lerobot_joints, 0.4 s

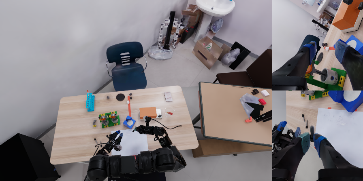R joints -4 32 -16 105 79 -5 -56, 244 -39 174, 30 78 -55, 12 -61 -79, 5. L joints 22 -27 15 82 40 16 -45, 234 73 164, 71 -70 2, -36 -39 -85, 29. Camera -42 -37 1251, 50 -3 -87, -11 -99 -2
{"right_j1.pos": -3.7, "right_j2.pos": 31.6, "right_j3.pos": -16.2, "right_j4.pos": 104.6, "right_j5.pos": 79.3, "right_j6.pos": -5.4, "right_j7.pos": -55.9, "right_grip.pos": 6, "left_j1.pos": 21.9, "left_j2.pos": -26.8, "left_j3.pos": 15.1, "left_j4.pos": 82.3, "left_j5.pos": 40.2, "left_j6.pos": 16.5, "left_j7.pos": -44.6, "left_grip.pos": 30}

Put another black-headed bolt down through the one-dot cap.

{"right_j1.pos": -0.1, "right_j2.pos": 23.2, "right_j3.pos": -13.1, "right_j4.pos": 97.8, "right_j5.pos": 84.4, "right_j6.pos": -15.3, "right_j7.pos": -62.9, "right_grip.pos": 0, "left_j1.pos": 22.7, "left_j2.pos": -27.1, "left_j3.pos": 16.4, "left_j4.pos": 84.7, "left_j5.pos": 43.4, "left_j6.pos": 16.9, "left_j7.pos": -42.3, "left_grip.pos": 31}
